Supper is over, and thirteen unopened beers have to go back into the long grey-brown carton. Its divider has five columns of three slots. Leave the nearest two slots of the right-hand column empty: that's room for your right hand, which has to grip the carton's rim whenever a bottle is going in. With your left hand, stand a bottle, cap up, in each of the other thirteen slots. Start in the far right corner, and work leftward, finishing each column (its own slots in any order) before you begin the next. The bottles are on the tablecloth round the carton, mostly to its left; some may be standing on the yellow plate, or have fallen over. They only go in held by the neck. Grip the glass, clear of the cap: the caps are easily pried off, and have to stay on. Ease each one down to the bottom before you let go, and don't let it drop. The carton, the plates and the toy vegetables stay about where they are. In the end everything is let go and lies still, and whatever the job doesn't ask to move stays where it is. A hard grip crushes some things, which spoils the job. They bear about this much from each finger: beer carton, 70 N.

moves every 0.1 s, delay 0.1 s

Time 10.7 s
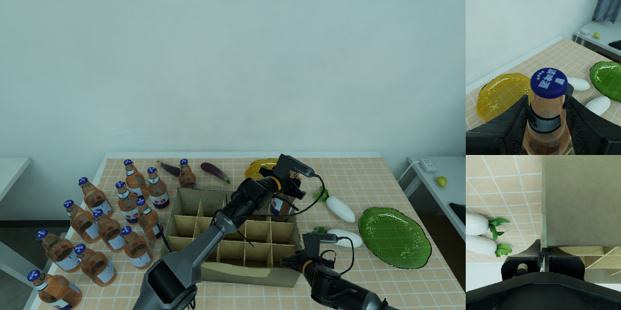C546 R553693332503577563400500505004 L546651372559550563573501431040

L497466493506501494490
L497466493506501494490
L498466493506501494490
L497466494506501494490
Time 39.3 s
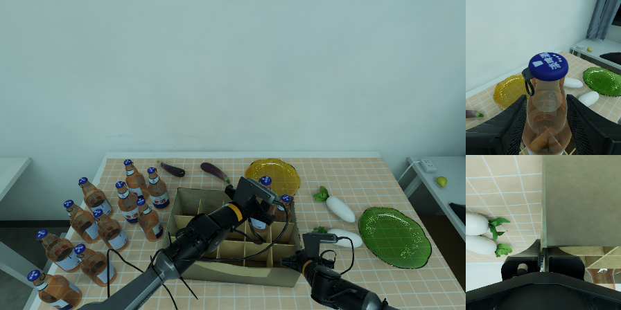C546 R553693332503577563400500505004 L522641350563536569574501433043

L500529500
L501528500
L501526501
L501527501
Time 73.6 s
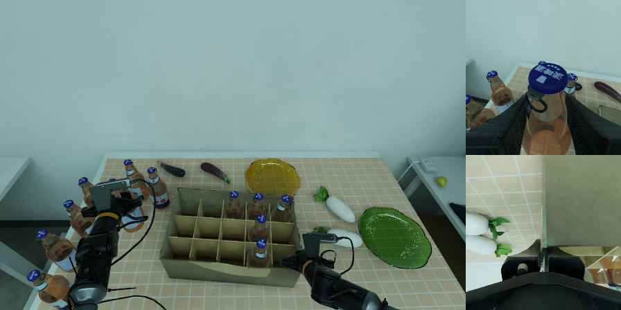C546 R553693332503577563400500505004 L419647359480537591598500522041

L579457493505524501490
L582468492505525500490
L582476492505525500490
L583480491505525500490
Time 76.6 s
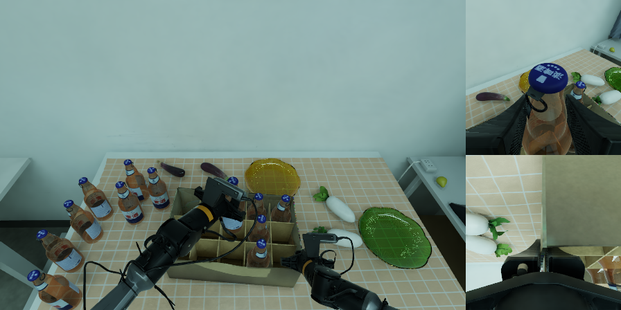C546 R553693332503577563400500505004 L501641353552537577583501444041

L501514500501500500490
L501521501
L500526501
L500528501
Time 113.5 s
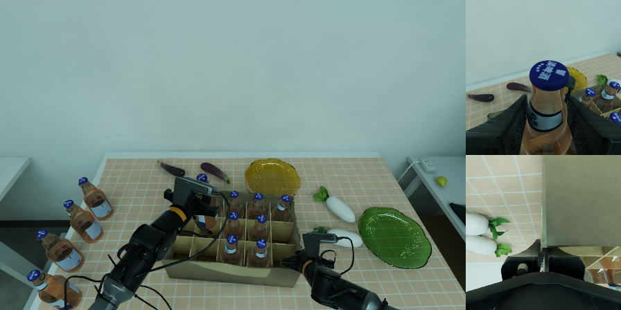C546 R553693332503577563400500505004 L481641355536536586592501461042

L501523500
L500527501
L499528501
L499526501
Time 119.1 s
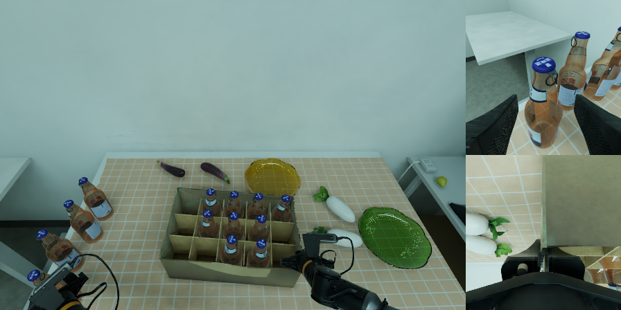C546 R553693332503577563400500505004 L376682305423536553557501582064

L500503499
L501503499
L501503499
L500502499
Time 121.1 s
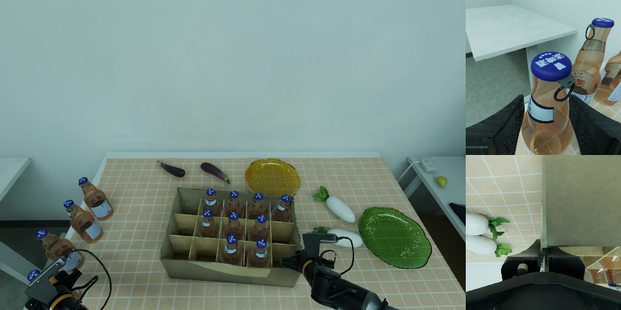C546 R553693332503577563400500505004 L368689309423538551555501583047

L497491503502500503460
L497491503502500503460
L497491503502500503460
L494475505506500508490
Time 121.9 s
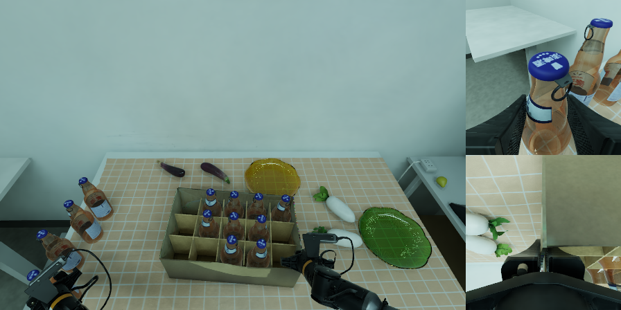C546 R553693332503577563400500505004 L367689310423538551555501583044

L494463506508501511490
L494463506508501511490
L494464507508501511490
L506451508506503509490
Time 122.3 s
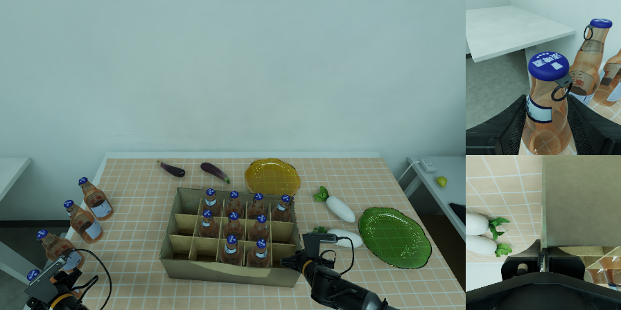C546 R553693332503577563400500505004 L367689310423538551556501583044

L518439509504505506490
L536433512502510503490
L549438513501514501490
L560444515501519500490
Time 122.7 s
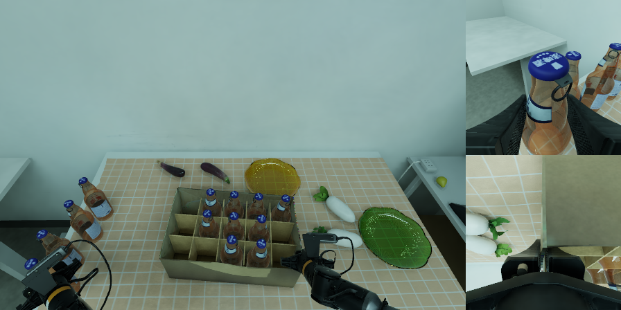C546 R553693332503577563400500505004 L374673313425534557561501579044

L565447516501521500490
L567448517501524501490
L568446518502525502490
L568446519502527502490
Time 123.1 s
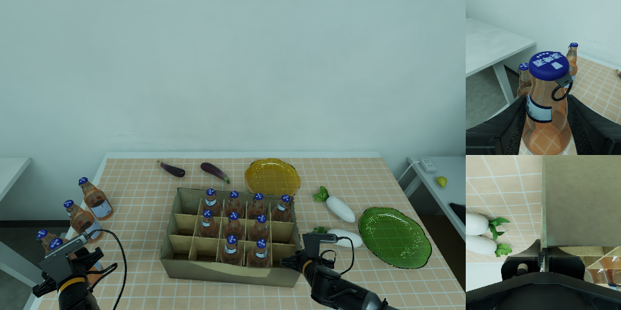C546 R553693332503577563400500505004 L396658319444536574580500561044

L568447519503528502490
L568451522503530502490
L569454524504531501490
L572464524503531502490
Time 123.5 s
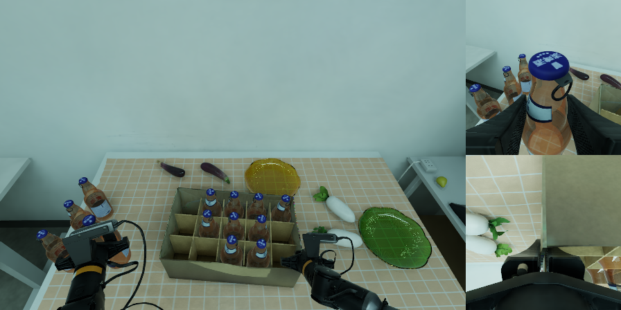C546 R553693332503577563400500505004 L419644327471536589595500530044

L576473524503532501490
L579482518502532499490
L579486512502531500490
L580489507502530500490
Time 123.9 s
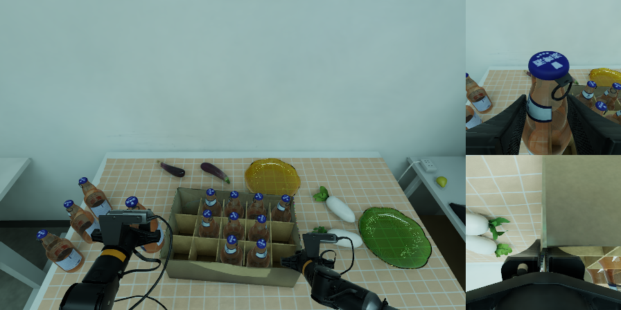C546 R553693332503577563400500505004 L445638333506536593600501493044

L581491505502529500490
L569494504503524499490
L559497504504520499490
L538500503504513499490
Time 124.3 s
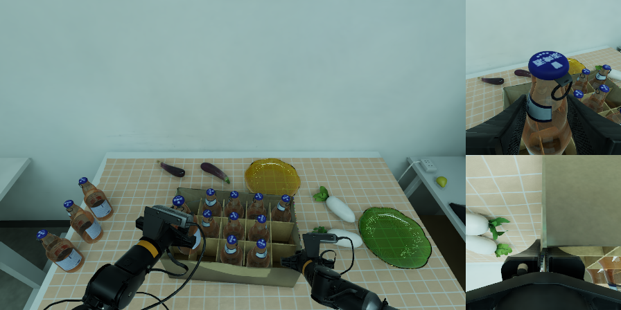C546 R553693332503577563400500505004 L470640334536539585592500461044

L524503502503508500490
L511501501503503499490
L505498501503501499490
L502494502503500499490
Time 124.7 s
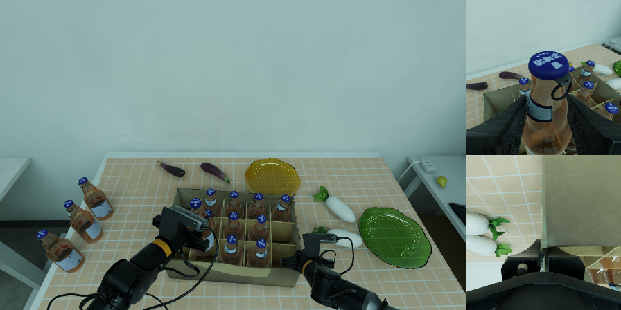C546 R553693332503577563400500505004 L478643334543540581588500453044

L501490502504500499490
L501490502504500499490
L501489502504500498490
L501490502504500498490
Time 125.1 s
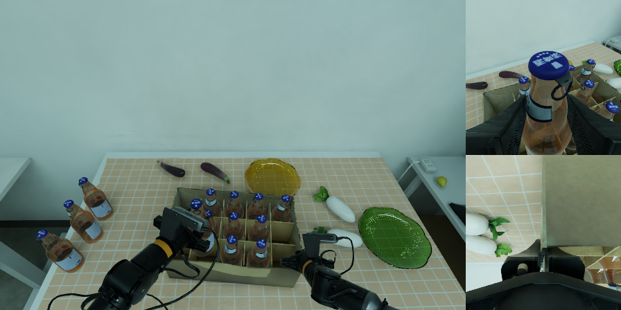C546 R553693332503577563400500505004 L478643334543539581588500453044

L501492501
L500495500
L500498500
hold
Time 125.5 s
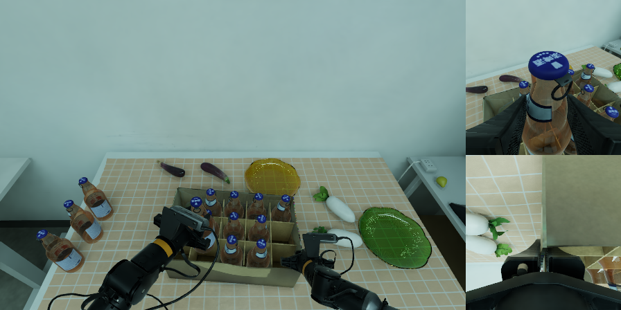C546 R553693332503577563400500505004 L479642335543537582588500453044

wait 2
L499499498499500501490
L498500497
L498502497
L498506498
L498512498
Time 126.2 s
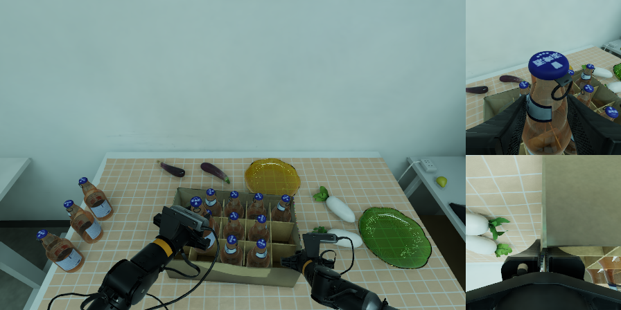C546 R553693332503577563400500505004 L479641335543537582588501453044

L499518498
L499524499
L499527499
L499526499
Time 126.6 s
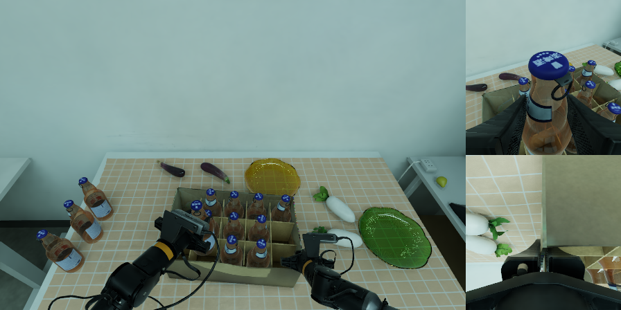C546 R553693332503577563400500505004 L479646335543537582588501453044

L499524499
L499525499
L499526499
L499536499
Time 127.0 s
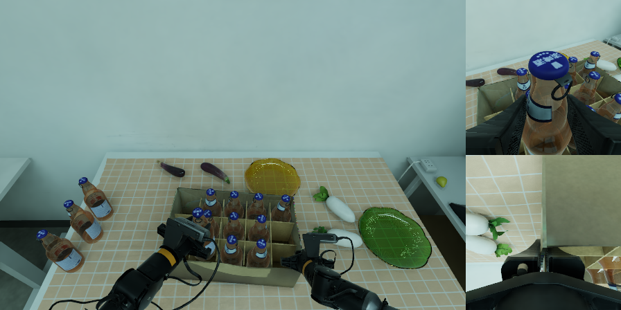C546 R553693332503577563400500505004 L479654335543538582588501453044

L499544499
L500551500
L500554500
L500551501
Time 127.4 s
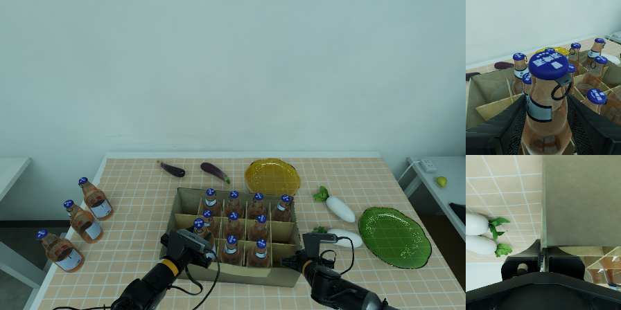C546 R553693332503577563400500505004 L478668334544537582588501453044

L499546501
L498536501
L498528500
L498522500
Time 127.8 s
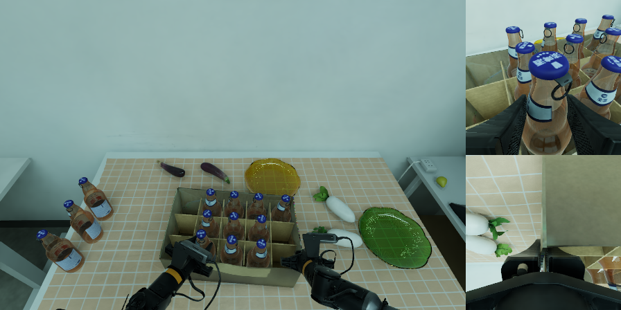C546 R553693332503577563400500505004 L478681334544537582588501453044

L498519499499500500490
L498518498497500501490
L497517497497500501490
L496514497497500502521
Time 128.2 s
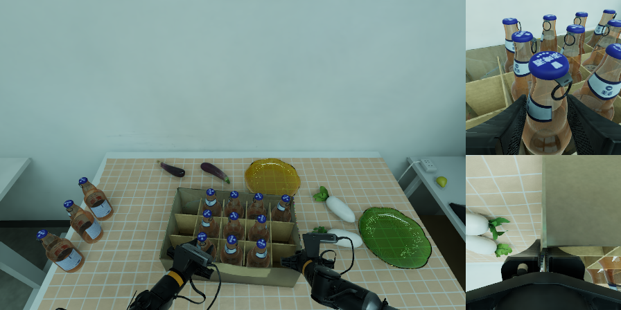C546 R553693332503577563400500505004 L479685335544537582588501452044

L496512497497500501521
L496510498497499501518
L493531493490499505500
L490549490484498509500
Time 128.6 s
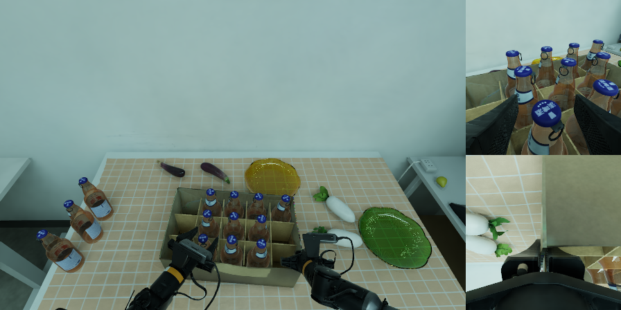C546 R553693332503577563400500505004 L481674337548522585587501451064

L489553490483498510500
L490550490484499510500
L490540486486499508500
L490524483489499506500
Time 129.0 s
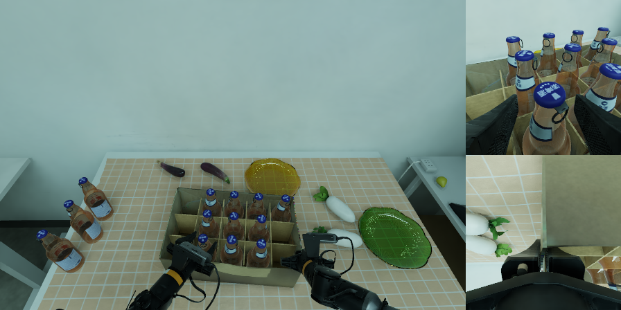C546 R553693332503577563400500505004 L479681336546530584588501452064

L488505477493500504500
L486492473496501503500
L479491476496498502500
L473495482496494502500
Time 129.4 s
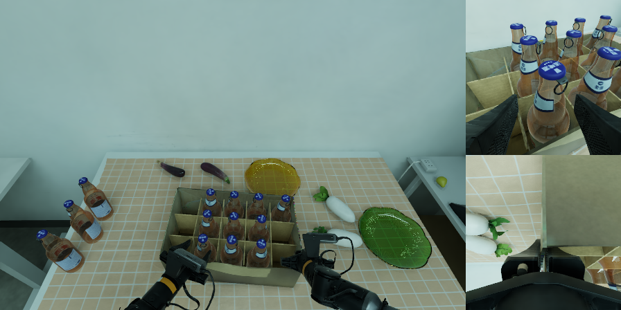C546 R553693332503577563400500505004 L475681329544535583588500453064

L457499493496486502500
L444502501496479502500
L432506508496473501500
L426509511496470501500
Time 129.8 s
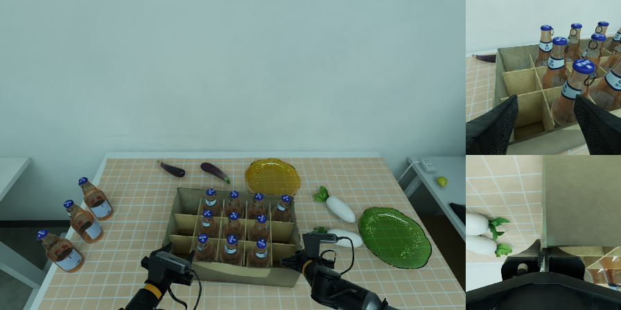C546 R553693332503577563400500505004 L461678328529536589595501469064

L423510511496469501500
L422511510495468500500
L420510508494468499500
L419506506494469499500
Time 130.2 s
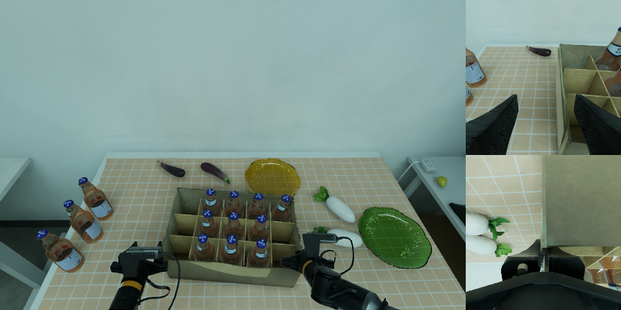C546 R553693332503577563400500505004 L435679332494538592600501506064

L418499503495469498500
L417495500496470498500
L417494496497471498500
L417494493497472497500
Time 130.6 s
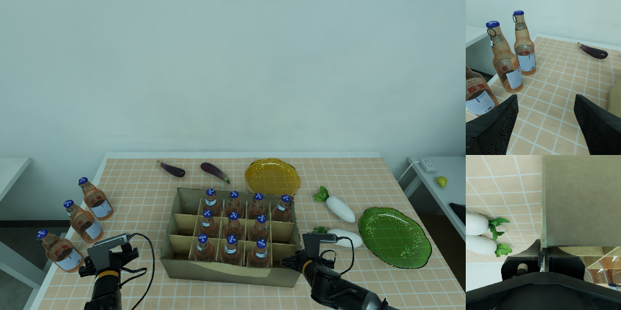C546 R553693332503577563400500505004 L407680333462543582591502541064

L419494492498475498500
L419495493499477498500
L429500497500482498500
L439503501500486499500
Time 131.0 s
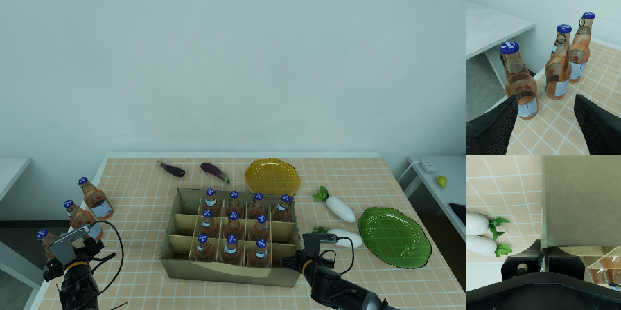C546 R553693332503577563400500505004 L379680331441547566575501566064

L459506504500492500500
L474508506500496500500
L488504505
L494501503
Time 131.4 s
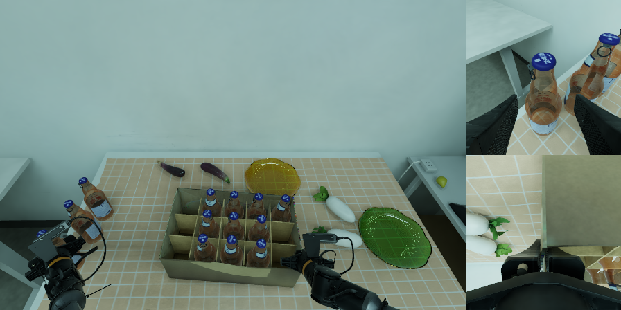C546 R553693332503577563400500505004 L366682332436547561569500573064

L497499501
L498499500
hold
hold
hold
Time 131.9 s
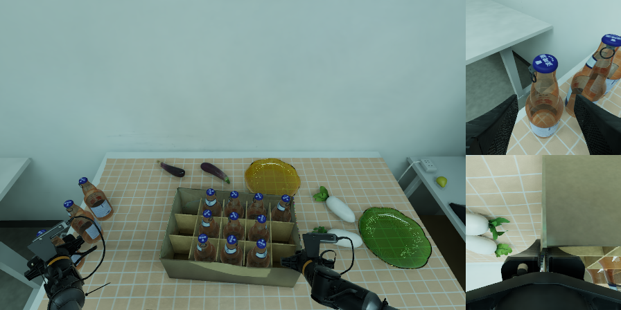C546 R553693332503577563400500505004 L365682333435546561569501573064

hold
hold
hold
hold
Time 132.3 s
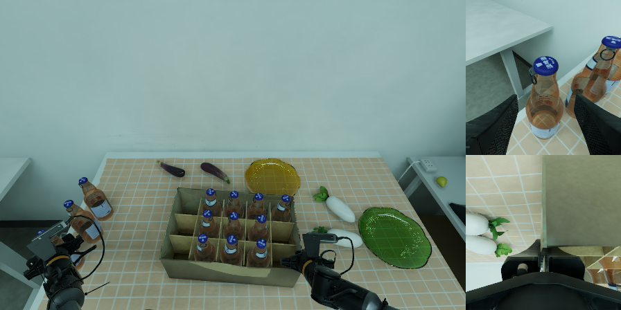C546 R553693332503577563400500505004 L365682333435546561568501573064

hold
hold
hold
L495502505
L490504509501500501500
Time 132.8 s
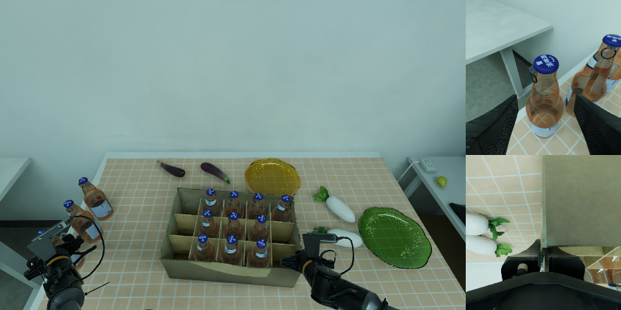C546 R553693332503577563400500505004 L365682333435547560568500573064

L485507513
L482507516
L484505515
L487503513
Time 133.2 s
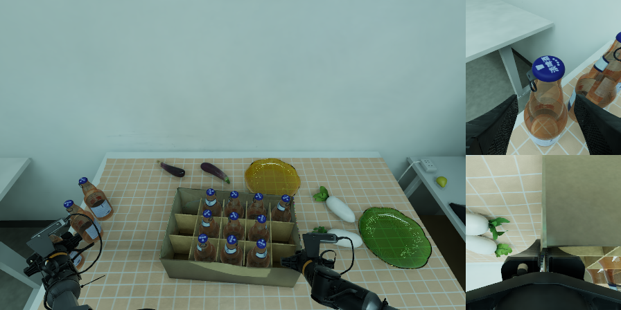C546 R553693332503577563400500505004 L361686337436548560568500573064

L491501509
L494499506
L497497504501500502460
L499496502501500502460
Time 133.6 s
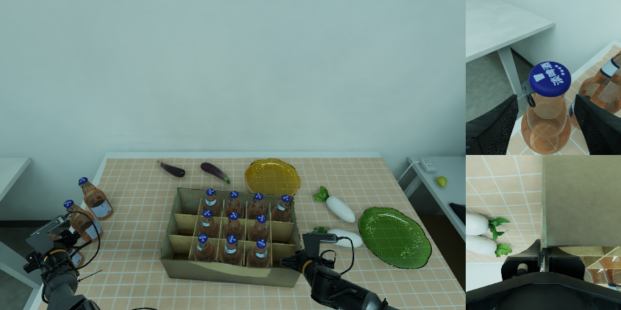C546 R553693332503577563400500505004 L358688339435547560568500573057

L499496502501500502460
L499496502501500501460
L500496502501500501460
L500496502501500501460
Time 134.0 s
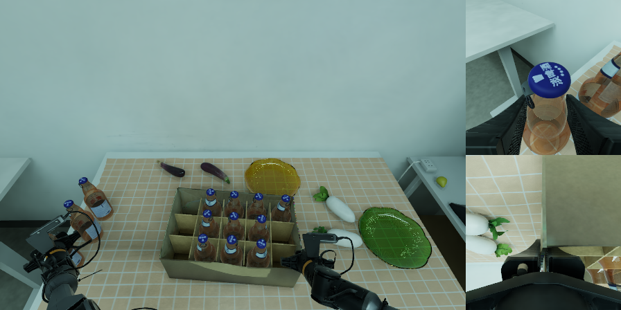C546 R553693332503577563400500505004 L358688339435547560568500573043

L496477505506500507490
L493457509511500512490
L494460508510501511490
L494462507510501510490
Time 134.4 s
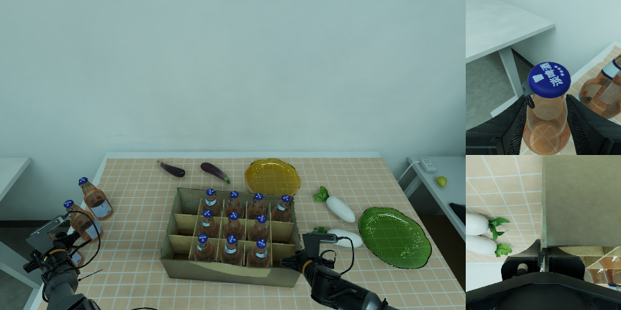C546 R553693332503577563400500505004 L357688339435547559567500574042

L495462508509501510490
L496463508510501510490
L495463507509501510490
L495462507510501510490
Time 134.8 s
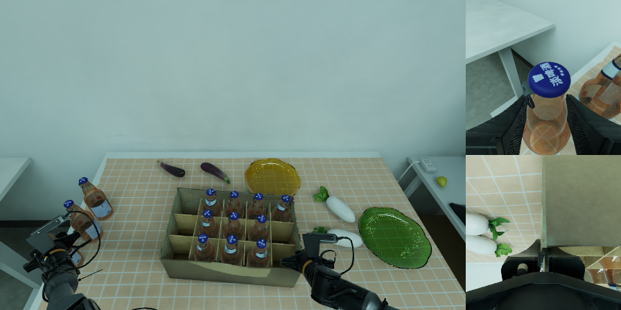C546 R553693332503577563400500505004 L357688339435547560568501574042

L511451508507503507490
L526440508504506504490
L549439510502511502490
L565444512502515501490
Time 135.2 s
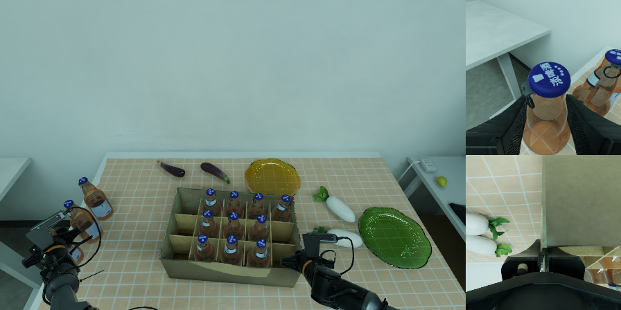C546 R553693332503577563400500505004 L362679341436545563571501571042

L575451515502518501490
L578456517502520500490
L575452520502521501490
L571445523503521502490
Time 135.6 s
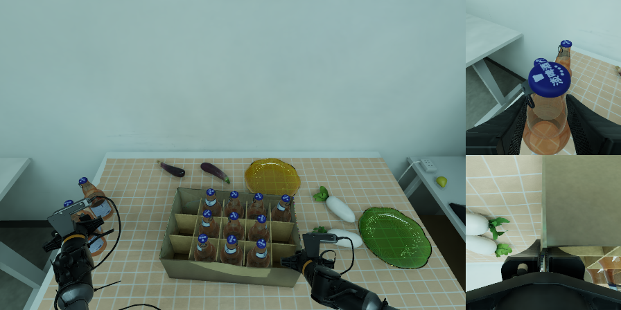C546 R553693332503577563400500505004 L386667346451546574584500555042

L566438528504521502490
L563434532505521502490
L564438534505521502490
L568446536504522502490
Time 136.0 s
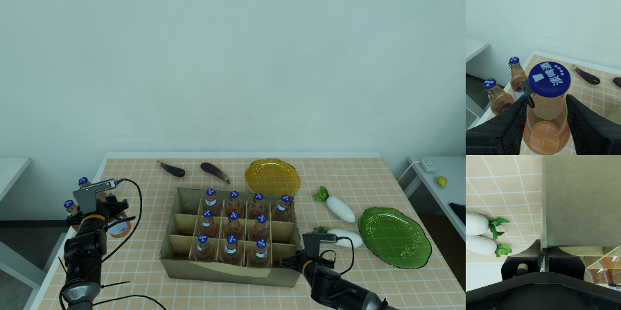C546 R553693332503577563400500505004 L408650356471545584594500533042

L572460536503522500490
L576469535502522500490
L577477533501521500490
L578481531501521500490
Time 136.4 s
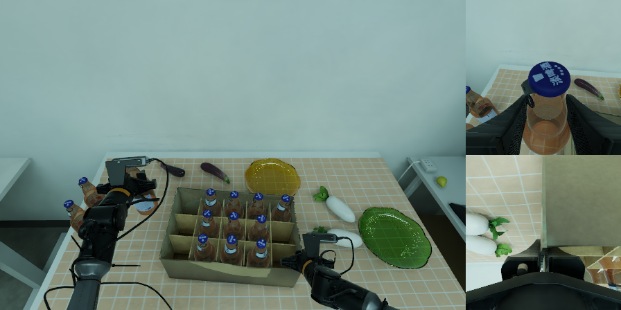C546 R553693332503577563400500505004 L432640368493545589600500508042

L568487526501517500490
L559492522502514500490
L539498514502509500490
L524501508502506500490
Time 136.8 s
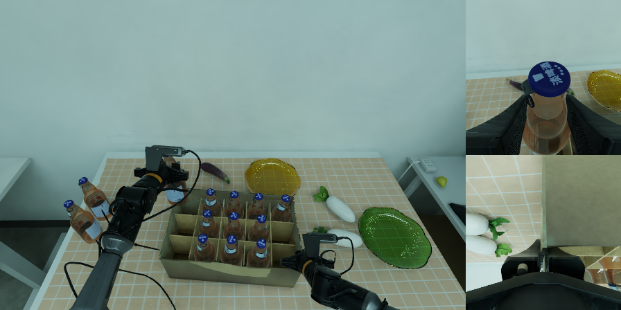C546 R553693332503577563400500505004 L455641377511548587599500488042

L510495504503503500490
L502488502504501500490
L501485501505500500490
L501484500505500499490
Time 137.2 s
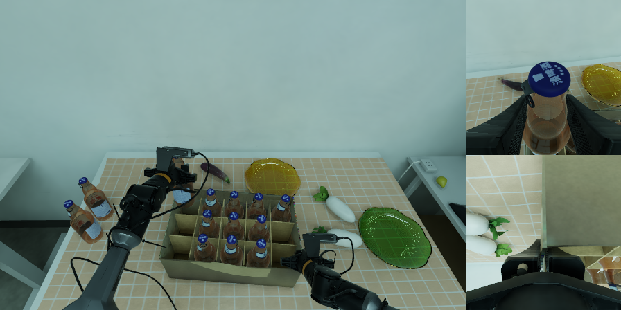C546 R553693332503577563400500505004 L459645378513550585599500484042

L500484500505500499490
L500484500505500499490
L500486500505500499490
L500487500504500500490
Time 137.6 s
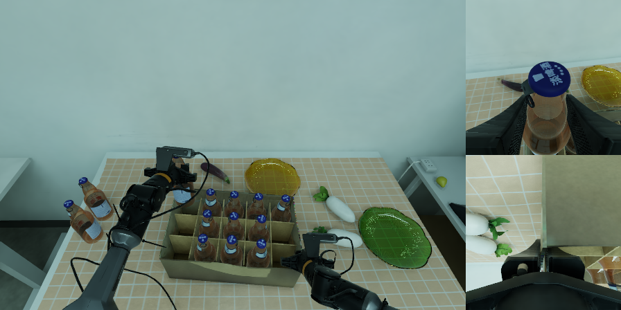C546 R553693332503577563400500505004 L459644378513549586599500485042

L500490499503500500490
L500493498
L500496499
hold
